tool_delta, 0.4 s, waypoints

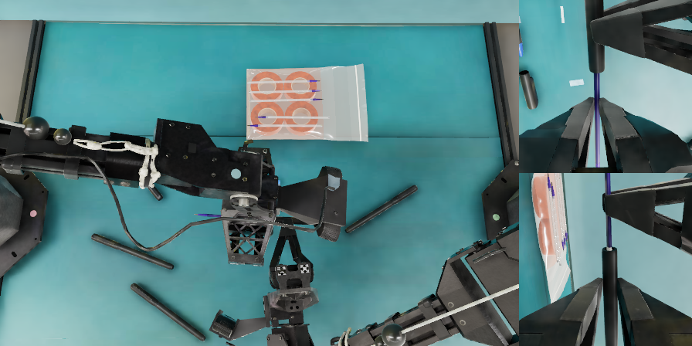R 38 697 134, -9 -1 100, -1 -100 -1, 9. L -12 688 148, 2 100 1, -8 1 -100, 2. Camera 801, 0 95 30, 100 0 0

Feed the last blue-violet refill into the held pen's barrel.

R500500500500500500491 L508500499500500499498
